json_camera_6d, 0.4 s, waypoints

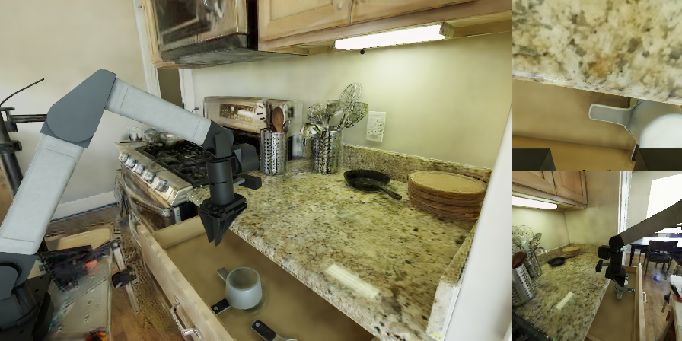R -102 167 602, 6 94 34, 77 17 -61, 20. Camera 361, -3 -94 -33
{"arm": {"position": [-0.102, 0.167, 0.602], "rotation": [0.634, -0.303, 0.711, 0.770, 0.172, -0.614], "gripper": 0.020}}

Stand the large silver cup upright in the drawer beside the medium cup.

{"arm": {"position": [-0.103, 0.183, 0.618], "rotation": [-0.285, -0.194, 0.939, 0.955, -0.142, 0.261], "gripper": 0.037}}
